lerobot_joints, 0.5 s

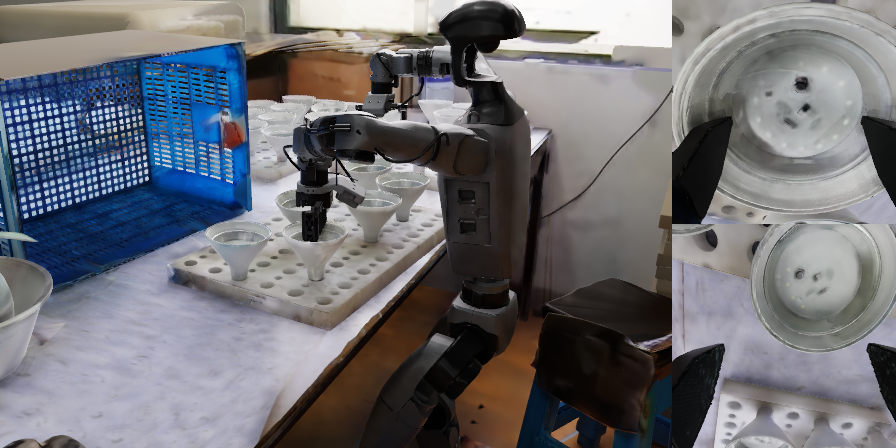R joints -107 -76 105 25 24 -4 86, 304 -271 193, -1 -1 -100, 99 17 -1, 81. L joints -103 77 -106 -7 -1 -37 -67, 245 176 115, 0 1 -100, -31 95 1, 77. Camera -302 1205 590, 41 -84 -36, -90 -44 0
{"right_j1.pos": -107.4, "right_j2.pos": -75.7, "right_j3.pos": 105.2, "right_j4.pos": 25.2, "right_j5.pos": 23.9, "right_j6.pos": -3.8, "right_j7.pos": 85.8, "right_grip.pos": 99, "left_j1.pos": -103.5, "left_j2.pos": 77.0, "left_j3.pos": -106.4, "left_j4.pos": -6.9, "left_j5.pos": -0.7, "left_j6.pos": -37.3, "left_j7.pos": -66.7, "left_grip.pos": 94}

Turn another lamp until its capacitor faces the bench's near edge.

{"right_j1.pos": -107.4, "right_j2.pos": -75.7, "right_j3.pos": 105.2, "right_j4.pos": 25.2, "right_j5.pos": 23.9, "right_j6.pos": -3.8, "right_j7.pos": 85.8, "right_grip.pos": 100, "left_j1.pos": -106.1, "left_j2.pos": 74.6, "left_j3.pos": -103.7, "left_j4.pos": 2.0, "left_j5.pos": 3.5, "left_j6.pos": -63.0, "left_j7.pos": -64.6, "left_grip.pos": 100}
